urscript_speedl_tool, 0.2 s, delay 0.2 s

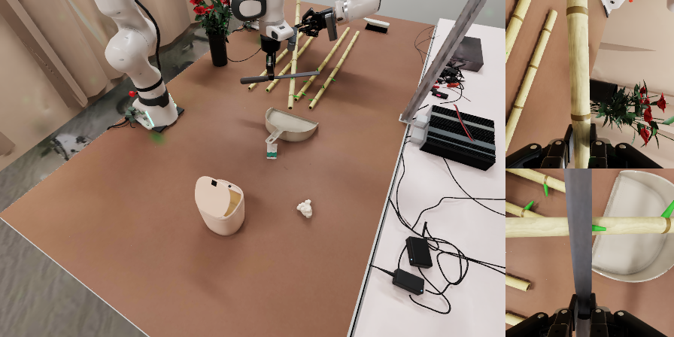R 63 593 935, 5 100 -4, -16 -3 -99, 17. L 200 544 1249, -92 36 16, -38 -92 -9, 21. Camera 770, -2 79 61, 100 3 0

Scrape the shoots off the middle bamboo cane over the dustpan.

speedl(in_tool([0.002, 0.103, 0.027, 0.00, 0.00, 0.00]), a=5) # right
rq_move(254) # right
speedl(in_tool([0.000, -0.002, -0.001, 0.00, 0.00, 0.00]), a=5) # left
rq_move(254) # left
